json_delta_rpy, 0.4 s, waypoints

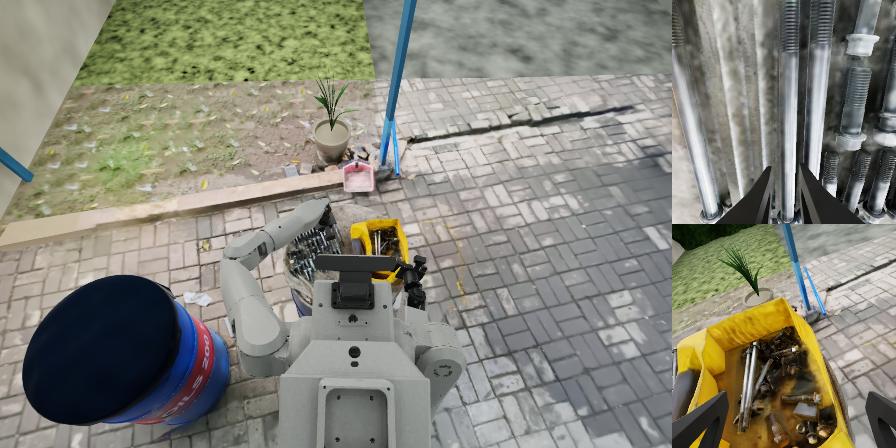R 439 -255 154, 93 0 -36, -11 -95 -28, 89. L 648 103 23, 1 -1 -100, -36 93 -1, 18. Camera -154 37 1460, 50 1 -86, 2 -100 1

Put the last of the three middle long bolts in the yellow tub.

{"left": {"position": {"x": -1.8, "y": 0.3, "z": -13.7}, "rotation": {"roll": 0.2, "pitch": 0.3, "yaw": 0.1}, "grip": 0.19}}
